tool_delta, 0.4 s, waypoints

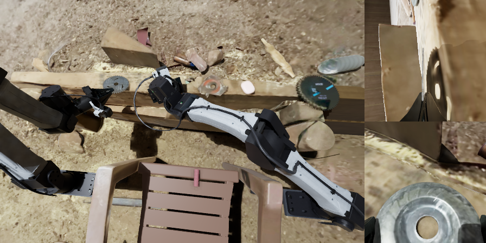R -104 547 378, -31 50 81, 92 -3 38, 92. L -331 532 342, 70 25 66, -14 97 -21, 2. Camera 564, -3 94 35, 100 4 0

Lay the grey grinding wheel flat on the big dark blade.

R524497481500502502483 L499499500501499500498
